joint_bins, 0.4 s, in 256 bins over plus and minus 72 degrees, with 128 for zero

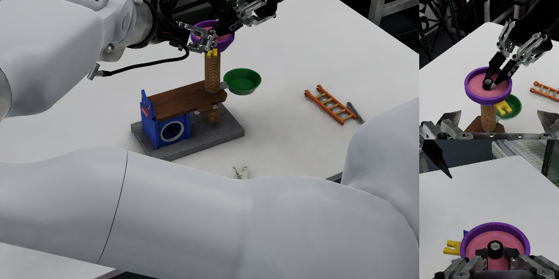R joints 52 44 -98 83 87 -8 -40, 602 -55 221, 26 79 -56, 94 -34 -3, 18. L joints -64 -37 97 -106 -99 21 16, 541 31 269, 40 -71 -57, -87 -50 1, 87. Camera -211 454 807, 64 -39 -66, -52 -85 0

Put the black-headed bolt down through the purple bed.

128 128 128 128 128 128 128 96 128 128 128 128 128 128 128 255
